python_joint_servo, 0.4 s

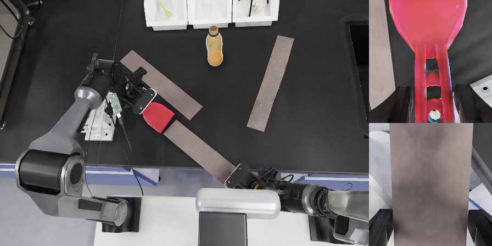R joints 76 86 -26 -10 24 33, 71 -83 1, 13 19 -97, 80 -60 -1, 64. L joints -7 95 -65 4 57 118, 332 266 112, 18 5 -98, -78 61 -11, 35. Camera -20 -9 834, 34 14 -93, 4 -99 -14
right.servo_j([1.320, 1.494, -0.456, -0.167, 0.419, 0.570])
right.gripper.move(0.064)
left.servo_j([-0.127, 1.652, -1.137, 0.063, 0.991, 2.063])
left.gripper.move(0.035)

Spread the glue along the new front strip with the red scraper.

right.gripper.move(0.024)
left.servo_j([-0.121, 1.650, -1.131, 0.060, 0.974, 2.068])
left.gripper.move(0.000)
